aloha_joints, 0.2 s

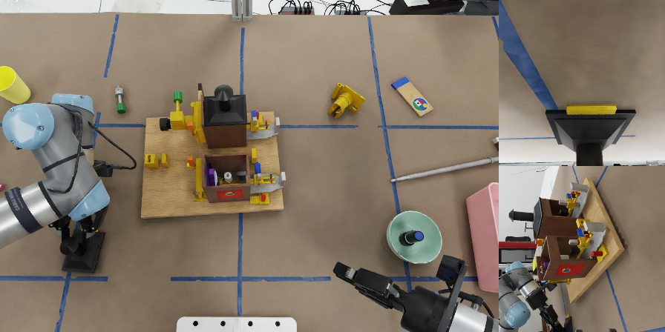R joints -9 -100 112 5 52 102, 208 -195 175, 47 77 -43, -22 -36 -90, 27. L joints -40 -120 -84 -32 -150 1, 280 367 53, -86 7 -51, -9 -100 0, 44. Camera 187 -18 796, 35 -1 -94, 0 -100 1
[-0.699, -2.096, -1.465, -0.552, -2.616, 0.022, 0.50, -0.154, -1.749, 1.947, 0.081, 0.902, 1.783, 0.31]

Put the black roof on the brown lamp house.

[-0.681, -2.070, -1.482, -0.586, -2.627, -0.009, 0.51, -0.154, -1.749, 1.947, 0.081, 0.902, 1.783, 0.31]
